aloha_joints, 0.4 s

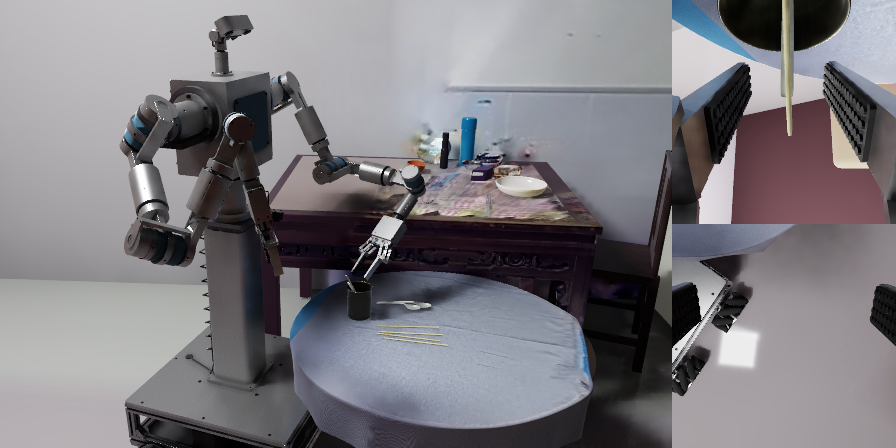R joints 142 -50 -95 -116 66 141 0, 348 -398 351, 22 4 -97, 58 -81 10, 93. L joints -119 -94 109 -59 -58 93 -86, 415 71 150, -31 -73 -61, 92 -39 -1, 44. Camera 949 -1612 960, -32 88 -34, 94 34 0
[-2.081, -1.642, 1.900, -1.032, -1.018, 1.620, -1.501, 0.47, 2.475, -0.880, -1.652, -2.029, 1.148, 2.463, -0.001, 0.99]

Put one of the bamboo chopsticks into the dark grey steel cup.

[-2.131, -1.582, 1.865, -1.097, -1.065, 1.721, -1.546, 1.00, 2.475, -0.880, -1.652, -2.029, 1.148, 2.463, -0.001, 0.99]
